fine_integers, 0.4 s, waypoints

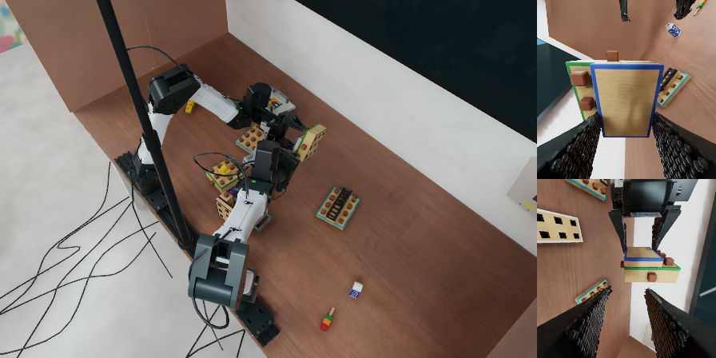R 325 -82 215, 83 25 -50, 51 2 86, 49. L 425 -16 187, 24 -96 -11, -49 -2 -87, 63. Camera -168 -549 1070, 38 44 -81, 76 -65 0
32481,-8239,21522,15156,17753,11274,4869,42452,-1597,18689,8084,-20707,19698,6324

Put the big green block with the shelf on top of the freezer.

32629,-8099,22724,15058,17531,11551,4830,41591,-1722,16160,7843,-20847,19426,2223
